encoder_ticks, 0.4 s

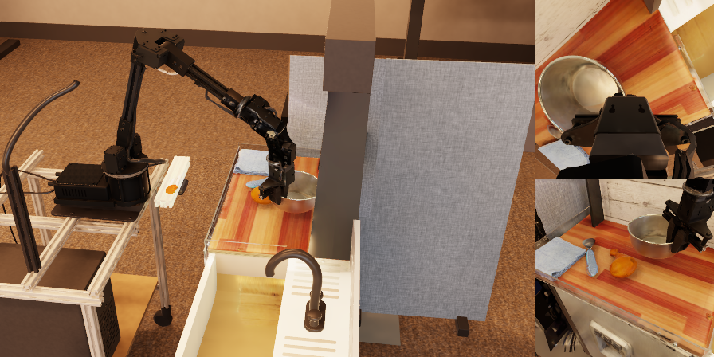R joints -13 18 13 8 61 17, 330 -53 74, 3 12 -99, -57 -81 -12, 4. Camera 433 -1088 761, -10 84 -53, 99 12 0
1902,2254,2194,2140,2743,2243,4

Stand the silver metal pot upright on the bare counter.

1825,2322,2193,2174,2659,2140,0
